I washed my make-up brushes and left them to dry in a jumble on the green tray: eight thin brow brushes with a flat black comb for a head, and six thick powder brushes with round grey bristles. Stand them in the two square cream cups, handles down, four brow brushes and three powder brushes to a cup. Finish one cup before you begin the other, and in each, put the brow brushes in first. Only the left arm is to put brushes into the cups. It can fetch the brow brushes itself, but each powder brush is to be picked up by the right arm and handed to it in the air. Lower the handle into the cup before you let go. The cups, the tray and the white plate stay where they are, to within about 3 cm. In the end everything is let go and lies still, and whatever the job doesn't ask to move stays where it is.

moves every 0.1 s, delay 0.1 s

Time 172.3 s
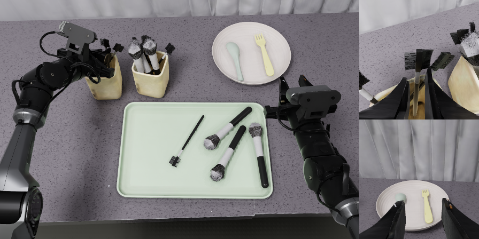C561 R559663356488516598599501512035 L454678395538558572587505450020

L501509497497501500500
L501505497
L499502494
L497501490
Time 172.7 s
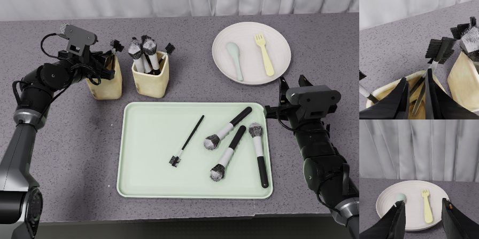C561 R559663356488516598599501512035 L454680394538559571587505450020

L493497482
L490492477
L502471470501503502500
L515454466502505503500
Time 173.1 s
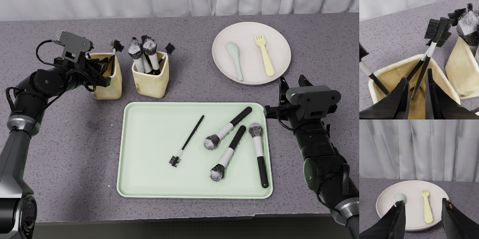C561 R559663356488516598599501512035 L452678388538560570586505449020

L536455459497507504500
L551466453492507505500
L559490451485505506494
L560510452481503507494
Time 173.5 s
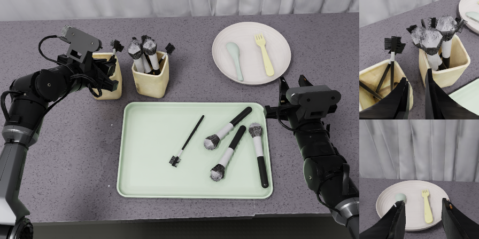C561 R559663356488516598599501512035 L466665374541565564581506442018

L556528455479501508500
L552539458479499509500
L547547460479498511500
L543555462480498513500
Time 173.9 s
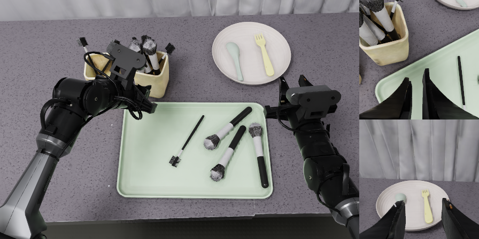C561 R559663356488516598599502512035 L486674358537581546580498440015

L538561462481498515500
L534564461482498516500
L524558467485498515500
L514551473488498514500
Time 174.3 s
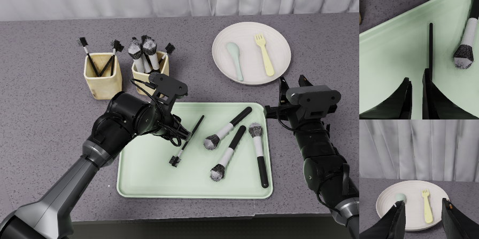C561 R559663356488516598599502512035 L500690345527592530581496441015

L504538484492498511500
L498529490495499510500
L494521495497499508500
L493516497498500508500
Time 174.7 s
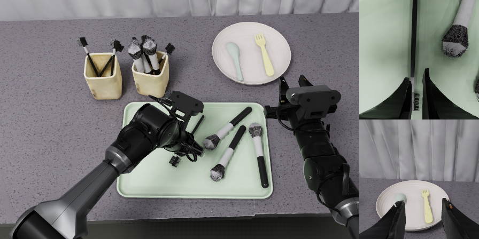C561 R559663356488516598599502512035 L503698341522594525581496442015

L493514499498500507500
L493513499498500507500
L493512499498500507500
L493511499499500507500
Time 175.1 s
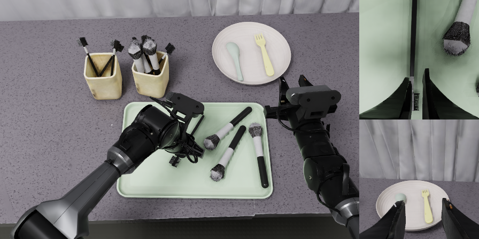C561 R559663356488516598599502512035 L503699340521595524582496442015

L494508499499500505500
L496504500500500503500
L497502499
L498502499
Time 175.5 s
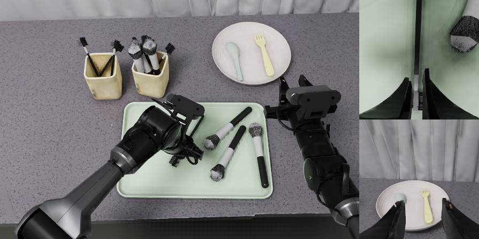C561 R559663356488516598599502512035 L502701340517596524582500442015

L499502499
L499502499
hold
hold
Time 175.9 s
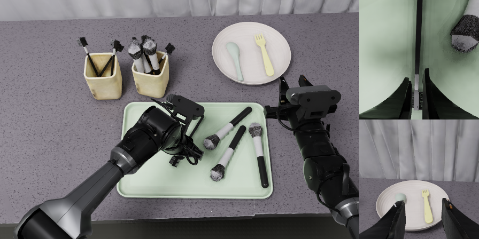C561 R559663356488516598599502512035 L501701340517596523582500442015

hold
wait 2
L501512503
L502524506
L503526507
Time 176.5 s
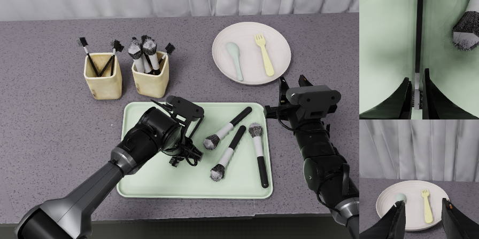C561 R559663356488516598599502512035 L501704340516596522582500442015

L503521507
L502510506
L502503505
L501503504
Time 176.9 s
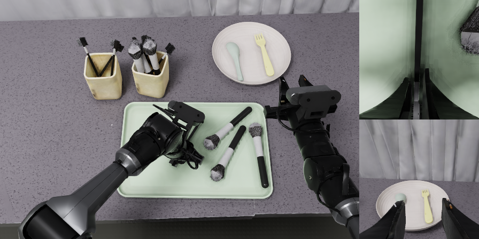C561 R559663356488516598599502512035 L502709341516596523581500442015

L500503503
L500503503
L500503503
L500503502
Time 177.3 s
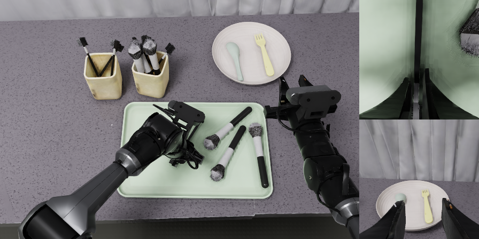C561 R559663356488516598599502512035 L502709341517596523581500442015

L499503502
L499503501500499500484
L499503501500500500484
L498503500
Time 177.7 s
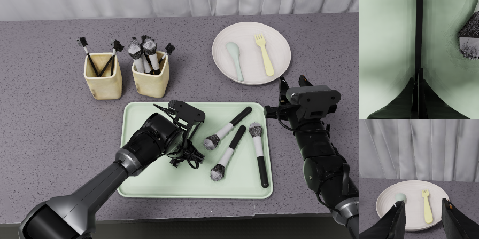C561 R559663356488516598599502512035 L503709342518595524581500442004

L498502500
L498502500
L498503500
L498502500
L498502499
L498502499
L498503499
L498503500
L498502500
L498502499
R492510500488499505493 L499496499
R485521499475498510493 L499489500
R478531497465499514500 L498476499
R475538494461502515500 L498463499
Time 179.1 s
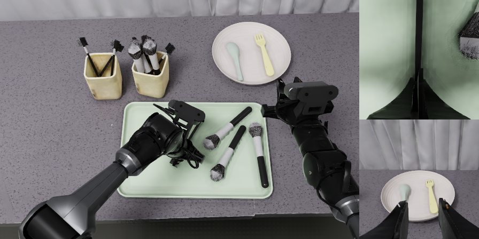C561 R555666356484533593599512512029 L502708342517596523582500442004

R476543489460507514500 L489443505509504500496
R478545486460510511500 L478429510517509500496
R478544481460513508500 L461426516523516506496
R477544477460515505500 L450428519527520512496
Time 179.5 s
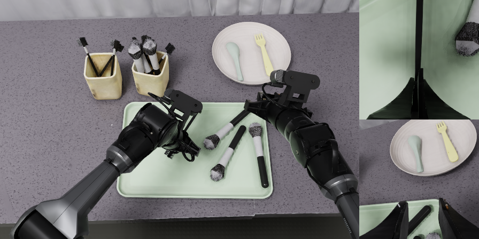C561 R546676353484567572595530494029 L497691344518593533577508437004

R475545471461518502500 L444440520526522519496
R474546466461520499500 L444447522526522522496
R479541467467518496500 L448452522525522525496
R485535470472515494500 L451454523524522527496
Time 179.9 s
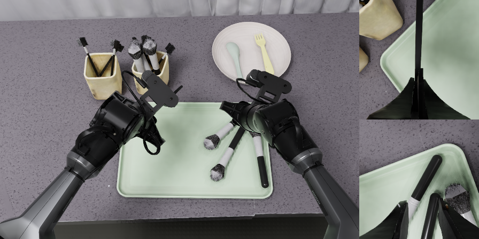C561 R533688347491590543590525465029 L478677350507586551554540426004

R495524477481510493500 L454456523523522529496
R502516481486506493500 L456457524522522530496
R508508485491504493500 L460458524520521531496
R511503487493502494500 L463459524519520533496
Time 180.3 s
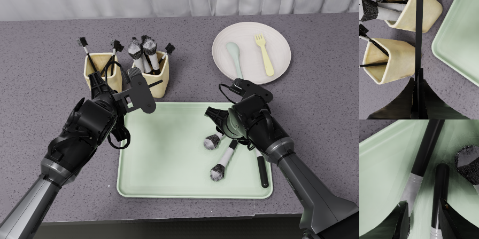C561 R528694345496595531588519456029 L463668356496575566518565426004

R512501488494502494500 L466460525517519534496
R512500488495501494500 L469460525516519535496
R512500487495501494500 L472461525515519535496
R512500487494501494500 L475460526514519536496
